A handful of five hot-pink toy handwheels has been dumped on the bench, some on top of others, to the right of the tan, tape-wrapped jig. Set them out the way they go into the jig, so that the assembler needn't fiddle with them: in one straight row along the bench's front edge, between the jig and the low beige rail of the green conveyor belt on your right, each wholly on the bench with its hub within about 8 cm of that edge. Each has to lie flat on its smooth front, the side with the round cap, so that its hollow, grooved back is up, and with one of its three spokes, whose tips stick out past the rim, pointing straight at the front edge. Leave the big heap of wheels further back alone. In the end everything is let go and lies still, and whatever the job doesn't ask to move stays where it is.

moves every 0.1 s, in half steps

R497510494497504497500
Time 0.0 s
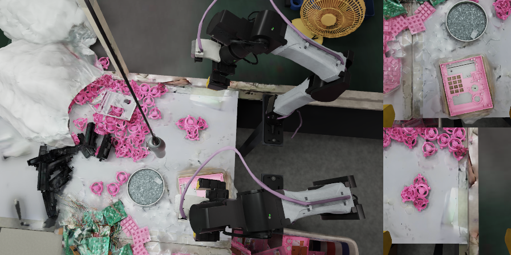C574 R513694353452588506506496600094 L505697252454589505509499600094

R494520489494506494500
R488546478487516488485
R481566465481522482485
R480562469483522483492
R475562468483526483500
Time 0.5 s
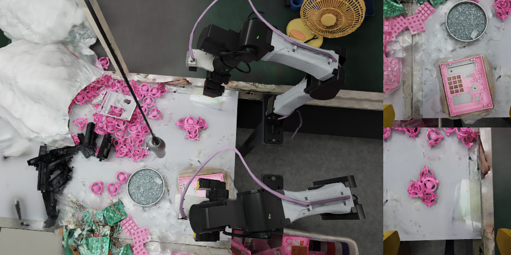C574 R511703348461592502512503599080 L505697252454589505509499600094

R474562467484530485500
R475566462484530485500
R475572459484532482500
R472574459487534482500
R472570459490534482500
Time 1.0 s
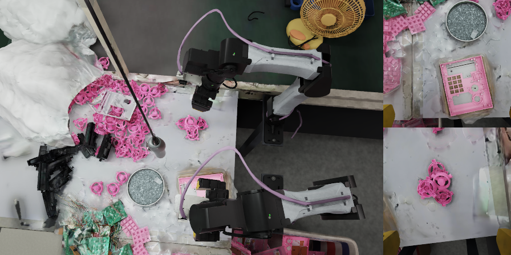C574 R506716340473596499527509596080 L505697252454589505509499600094

R472574459491536480500
R474576461493538479500
R478570465495536482500
R481572465498540479500
R484574465501544479500
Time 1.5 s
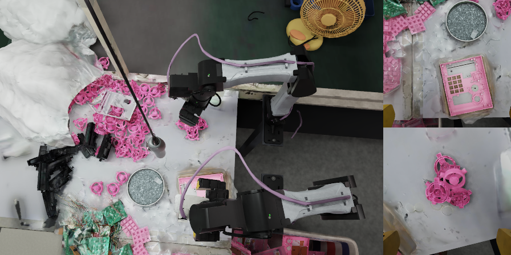C574 R501730331485599499546508589080 L505697252454589505509499600094

R487562473501538482500
R490564476502542480500
R493564479505544480500
R498550484505536483500
R500550486508538483500
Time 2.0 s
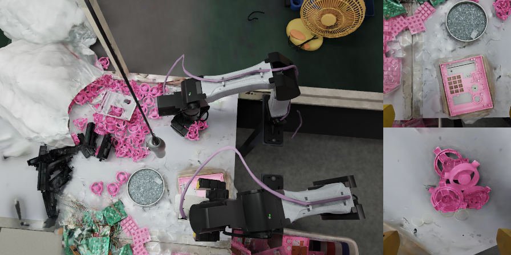C574 R498742326497600502564500577080 L505697252454589505509499600094

R501542490510540484500
R501536493510534484500
R504534496510530484500
R504526499510526487500
R506522503510524487500
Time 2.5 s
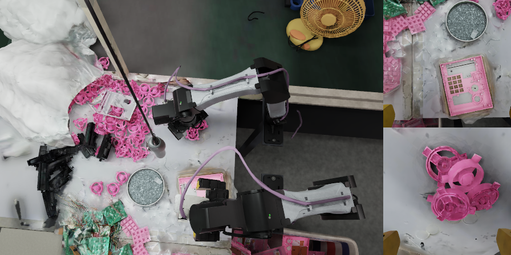C574 R498750324505600505576493564080 L505697252454589505509499600094

R507520501510520487500
R509516503508516489500
R511514503508510489500
R511514503507508487500
R513518504507506487500
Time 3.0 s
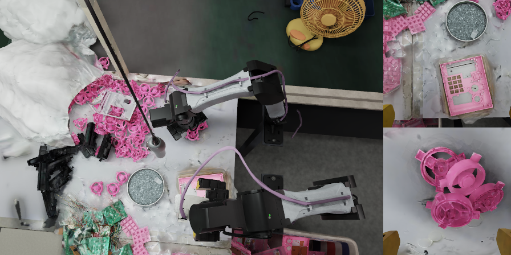C574 R498753324509599506581489558080 L505697252454589505509499600094

R513516504507504487500
R514508503507504490500
R513504504506502491500
R513502504506502491500
R513502504506502491500
R513502504506502491500
R513502504506502491500
R513502504506502491500
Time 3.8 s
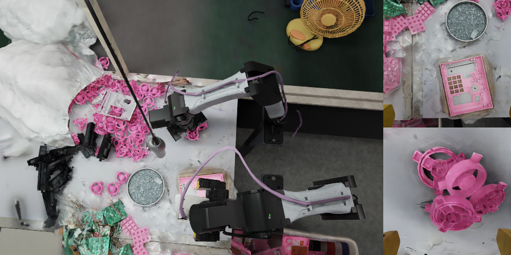C574 R498755324511599507581487557080 L505697252454589505509499600094

R513502504506502491500
R511500503504500493500
R510498501503500494500
R507498501
R504498501
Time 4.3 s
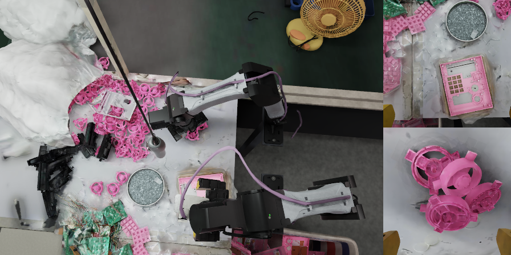C574 R499755324514599508581484556080 L505697252454589505509499600094

R504500501
hold
hold
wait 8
R503510497499500496500
R506520494497500492500
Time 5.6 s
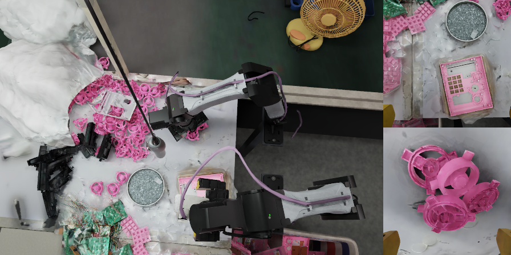C574 R499756325516598509581482556080 L505697252454589505509499600094

R510534493497502486500
R511542491497502483500
R511540491495502485500
R511534491496502487500
R507520493496502493500
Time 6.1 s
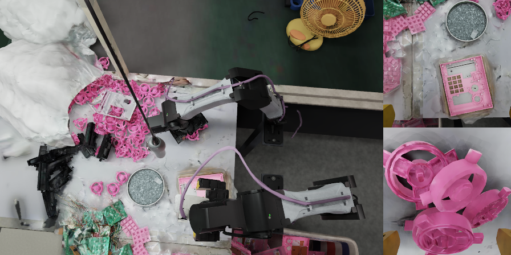C574 R501764324526596509579474556080 L505697252454589505509499600094

R504512493496502496500
R504506493496500496463
R503504494496500499463
R501502493496502499481
R501500493496500499493
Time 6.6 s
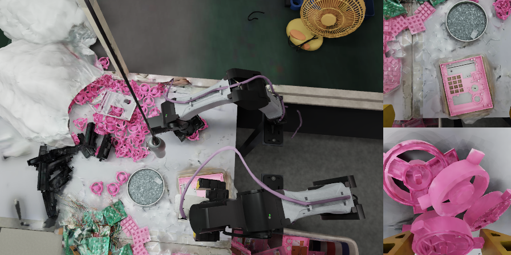C574 R502765324527596509578473556052 L505697252454589505509499600094

R501492493496500499493
R501484493496502499493
R507458501493504502490
R517436511489506503490
R534430530486514506490
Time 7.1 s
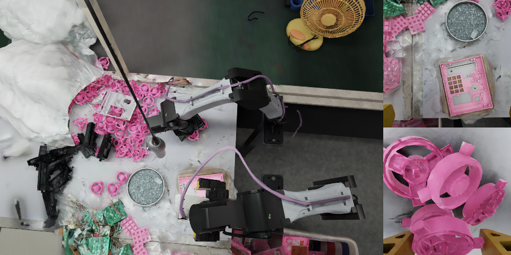C574 R502761325527596508579473555052 L505697252454589505509499600094

R546424547483520512490
R556436557483522512490
R565460560485524507490
R566480555485524507490
R568490557486524509490
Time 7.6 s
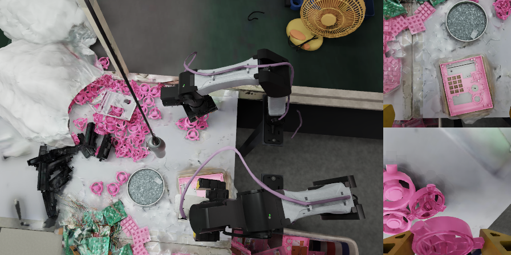C574 R514752337523597497589480541052 L505697252454589505509499600094

R560494558488528513490
R552496558488530519490
R542500552490528519490
R542510549490530519490
R541516550492532520490
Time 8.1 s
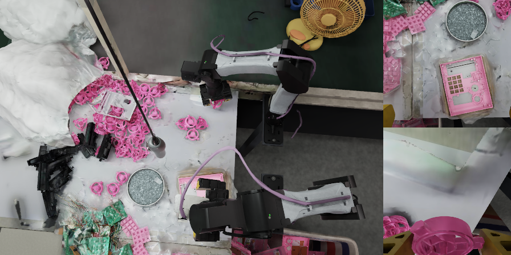C574 R526753350517598489597485519052 L505697252454589505509499600094

R533514540493526519490
R530522540496526521490
R522528538496524524490
R523532534495524523490
R512534528498518523490
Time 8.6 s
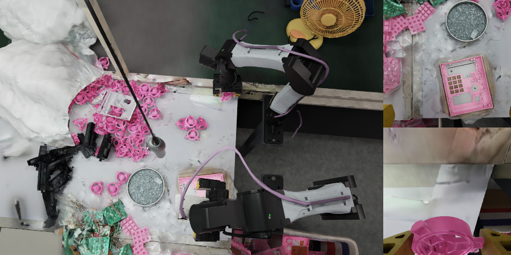C574 R536759359509598484600491498052 L505697252454589505509499600094

R497532517499508521490
R492530511500504520490
R490524510502502518490
R492522509500502517490
R493520507500502514490
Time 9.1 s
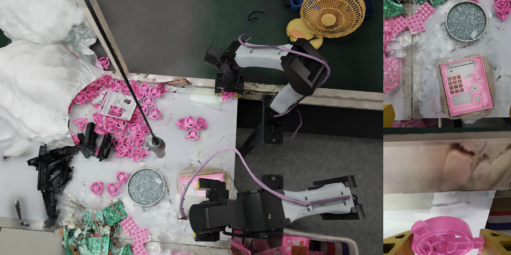C574 R537764361503599484600496493052 L505697252454589505509499600094

R493512504499502513490
R494514503500500511490
R494516500499498510490
R496520499497498509490
R496516499497498509490
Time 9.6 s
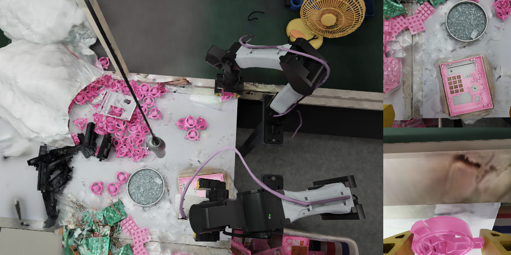C574 R536766362501599484600498492052 L505697252454589505509499600094

R496512499497500509490
R499508499499500507490
R499506499499498507490
R500504497499498507490
R500504497497498506490
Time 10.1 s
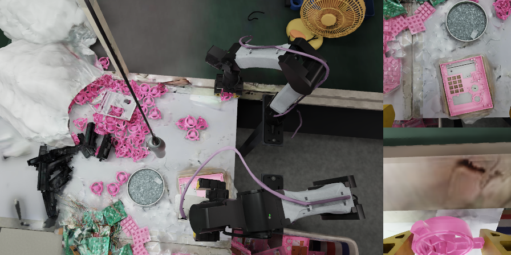C574 R536767362500599485600499492052 L505697252454589505509499600094

R500504497497498506490
R500504497497500506490
R500504497497500506490
R500504497497500506490
R500504497497500506490
R500504497497500506490
R497502497497498506490
R496500499500498506490
R494498500
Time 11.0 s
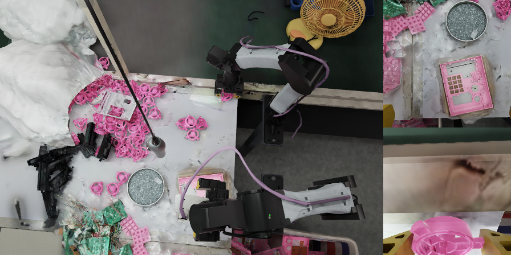C574 R536768361499599483600500492052 L505697252454589505509499600094

hold
hold
hold
hold
hold
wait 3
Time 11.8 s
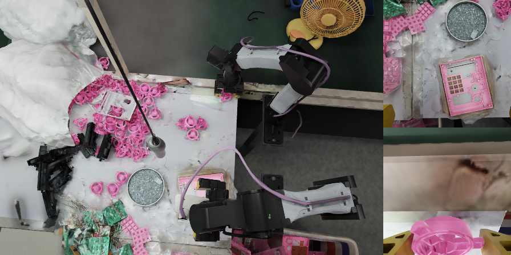C574 R536768361497599484600501492052 L505697252454589505509499600094

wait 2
R503506497497500497490
R506510497497500494490
R508518494494500492490
R513524493491500489490
R514524491490500487490
R510520493493500490490
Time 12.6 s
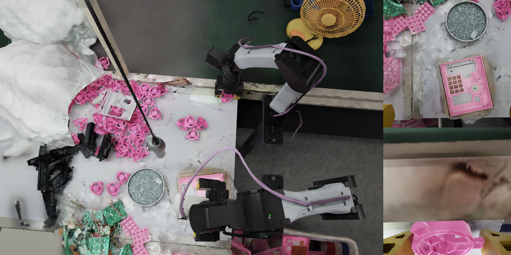C574 R537770361501598481600498493052 L505697252454589505509499600094

R504506499499500496490
R499496501501502501490
R499498501501502501518
R499498501500502500518
R501500501500500500513
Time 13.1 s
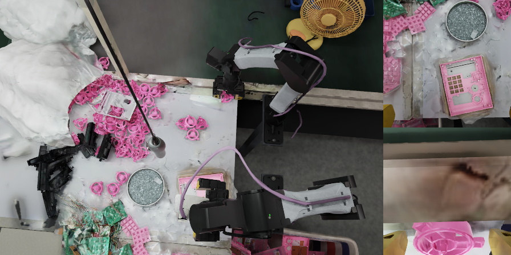C574 R537770361501598481600498493068 L505697252454589505509499600094

hold
hold
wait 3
R501490501
R500480500
R497454497506500500505
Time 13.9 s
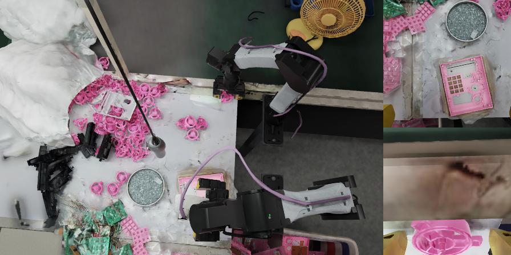C574 R537769361501598481600498493069 L505697252454589505509499600094

R493432496511498503505
R477420486521492510500
R467424474527486512500
R458438460529482514500
R451448456527480515500
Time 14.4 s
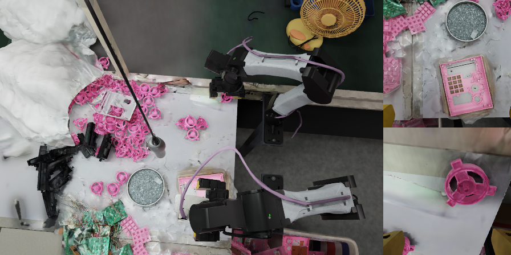C574 R531756354492599493599509506072 L505697252454589505509499600094

R458464471521488512500
R450468474520490517500
R440468470522490521500
R436468469522490524500
R422468463519492532500
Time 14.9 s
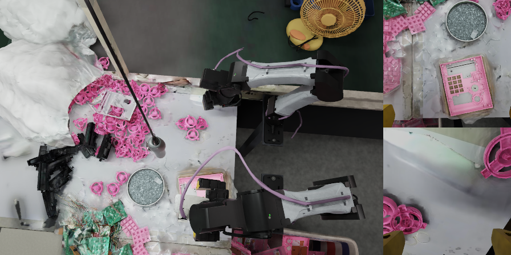C574 R525752345485599501596515522072 L505697252454589505509499600094

R416470463518494536500
R417472462515496537500
R417480462513500541500
R423490467512504542500
R432496470509506542500
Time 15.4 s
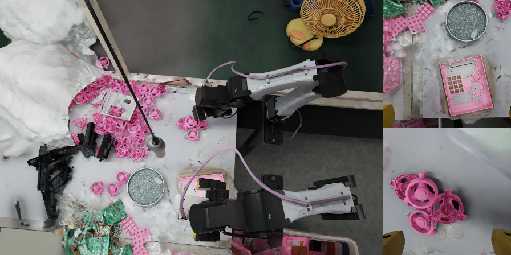C574 R514751335467594506590530531072 L505697252454589505509499600094

R447494483506508531500
R453496491505512530500
R457502495503512528500
R467512494503510525500
R472508495503510523500
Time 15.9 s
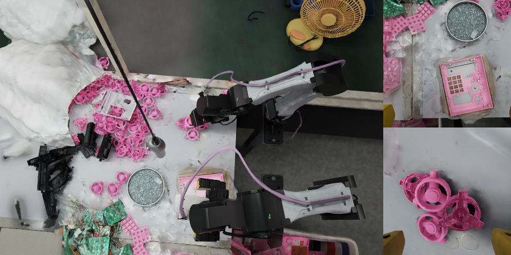C574 R511756333458590508587538530072 L505697252454589505509499600094

R467500496502510521500
R469498498502508518500
R475500500503508514500
R480506500503506508500
R484508499503506506500
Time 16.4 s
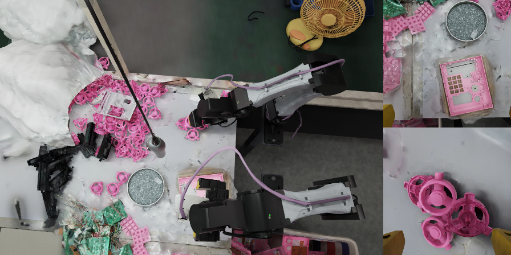C574 R509757332453588509586543528072 L505697252454589505509499600094

R486506500503506506500
R486504500503506506500
R486500500503506506500
R486498500503504506500
R486498500503504506500
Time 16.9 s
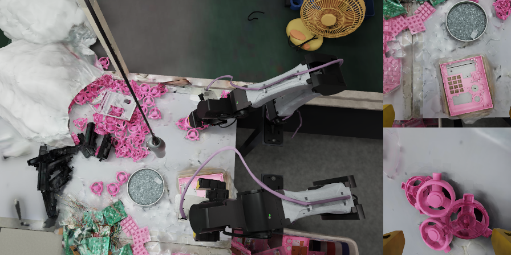C574 R509758332454588510586542528072 L505697252454589505509499600094

R486498500503504506500
R486498500503504506500
R486498500503504506500
R486498500503504506500
R487498502503504506500
R490496502
R493496502
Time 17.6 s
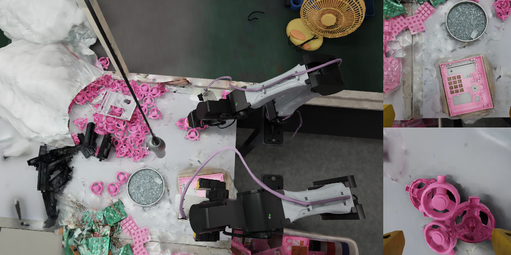C574 R508758332452587511586544527072 L505697252454589505509499600094

hold
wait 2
R500506500494498497500
R501514501487494493500
R503526503480492489500
R506536503476488485500
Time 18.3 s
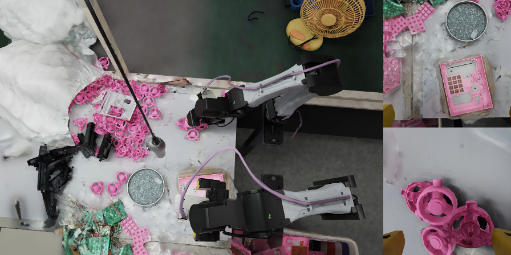C574 R508760333455589508587542524072 L505697252454589505509499600094

R510540496480488483500
R513540490484488482500
R512532487488488486500
R511524491491492489500
R508516494494494492500
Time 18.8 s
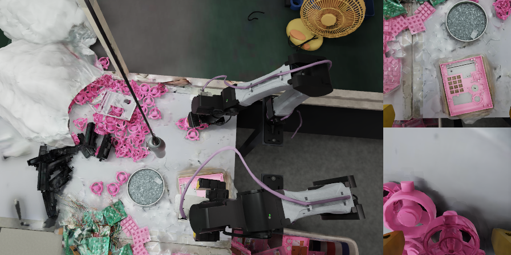C574 R509767333464593501590535524072 L505697252454589505509499600094

R507516496496494493500
R508516497496496493500
R508518497497496492500
R508518497497496492464
R511516497497496492464
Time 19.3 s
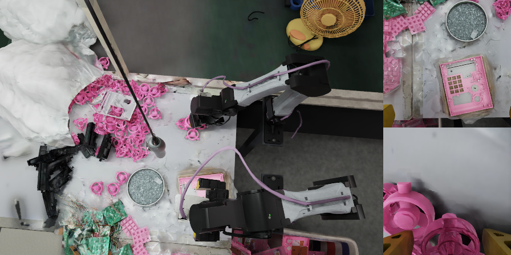C574 R509768333465594500591534525051 L505697252454589505509499600094

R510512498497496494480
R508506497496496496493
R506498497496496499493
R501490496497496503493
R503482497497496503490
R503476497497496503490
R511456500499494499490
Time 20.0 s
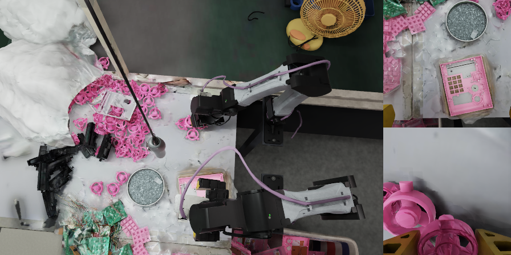C574 R509767333464593500591535525044 L505697252454589505509499600094

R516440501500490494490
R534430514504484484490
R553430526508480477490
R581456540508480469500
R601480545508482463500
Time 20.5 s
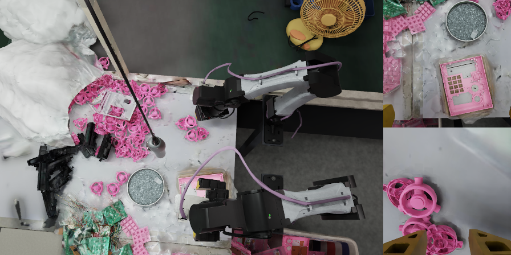C574 R514756338471596503591527531034 L505697252454589505509499600094

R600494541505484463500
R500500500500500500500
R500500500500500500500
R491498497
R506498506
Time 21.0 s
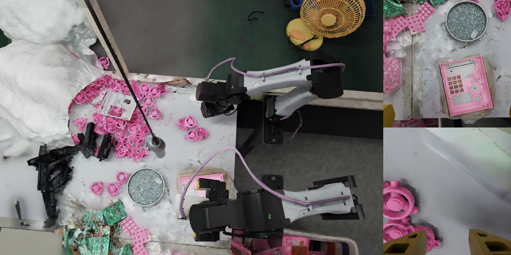C574 R519756340476597504592521534034 L505697252454589505509499600094

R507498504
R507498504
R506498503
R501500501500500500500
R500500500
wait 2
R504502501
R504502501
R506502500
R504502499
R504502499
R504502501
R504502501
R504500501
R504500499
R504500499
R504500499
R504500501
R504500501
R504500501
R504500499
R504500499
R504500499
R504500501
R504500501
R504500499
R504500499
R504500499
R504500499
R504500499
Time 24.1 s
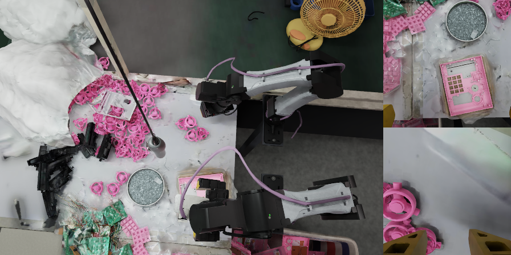C574 R518756340475597505592522533034 L505697252454589505509499600094

R503500494500496500528
R500500492501492501528
R495498482507480507516
R490496473513470510500
R484492465516462515518
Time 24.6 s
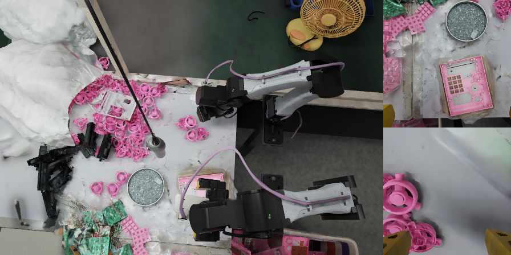C574 R517757337473596505588522542065 L505697252454589505509499600094

R477484464519458518518
R474480464519456521510
R471480464520456522500
R471480464522456524500
R470480462520456525500
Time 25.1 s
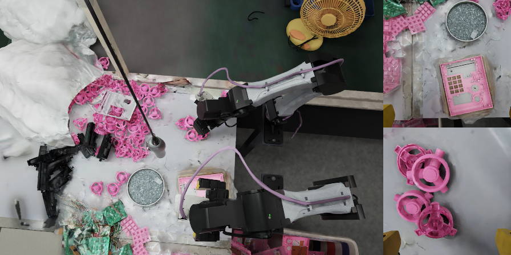C574 R513755329462592507571525566079 L505697252454589505509499600094

R468482461522458526500
R467482462522458529500
R470488465523460531500
R471490469525462532500
R477496481520468528500
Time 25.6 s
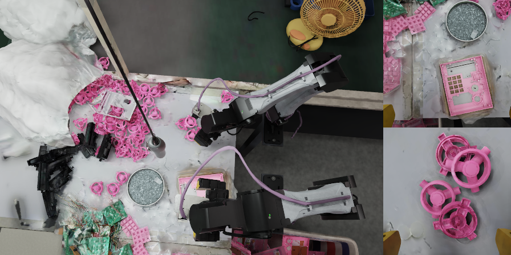C574 R510755321449586507549522584079 L505697252454589505509499600094

R479500488517476522500
R480500495514482520500
R483500495512484517500
R487504496509488511500
R490506496507490507500
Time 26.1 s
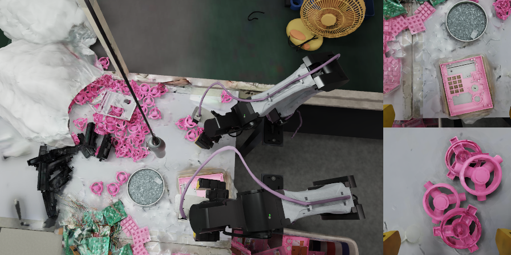C574 R509757321443582508540519590079 L505697252454589505509499600094

R493510496507492504500
R496508496506494503500
R497506497504496501500
R494500497
R494498497
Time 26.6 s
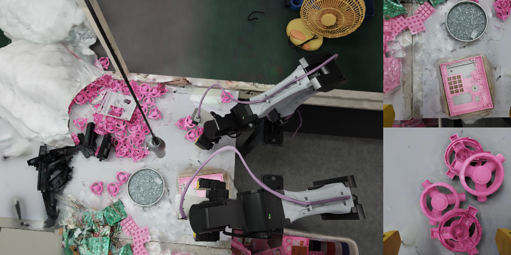C574 R509759321444582509539517591079 L505697252454589505509499600094

R493496496501496504500
R493494496501496504500
R493496496501496504500
R494496497501496504500
R494496497501496504500
R494496497
R494496497
R496496496
R496496496
R496496496
R494496497
R494496497
R497496497
R497498497
R497498497
R497498497
R497498497
R497498497
hold
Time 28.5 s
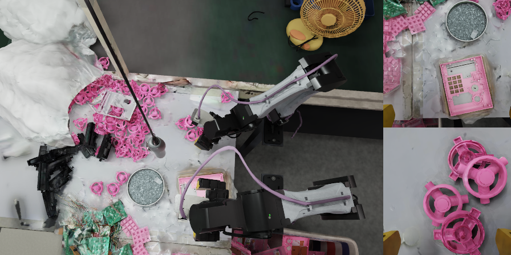C574 R508759320442581509538517591079 L505697252454589505509499600094

hold
hold
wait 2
R497508506501502499500
R492516511500506497500
R493532513503506491500
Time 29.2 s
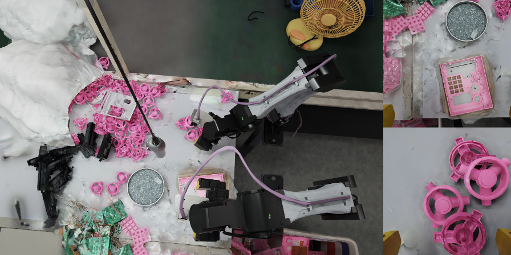C574 R508760320443581509537516591079 L505697252454589505509499600094

R499544513504506487500
R502542513504504487500
R503532511504504490500
R503522508503504491500
R504520510503504491500
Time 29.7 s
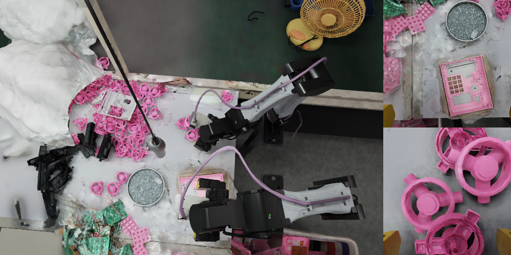C574 R509767321449585512539510592079 L505697252454589505509499600094

R503516508503504494500
R503510508
R500504506500504497465
R502504507500502497465
R502504507500502497480
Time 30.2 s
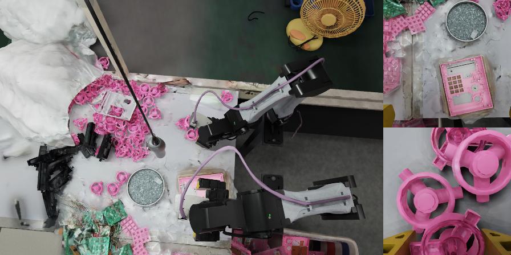C574 R509769321451586513539508592051 L505697252454589505509499600094

R502504507500502497493
R499494504499504501493
R494486503496504504493
R496478504496504504490
R497472503
R507450507499502499490
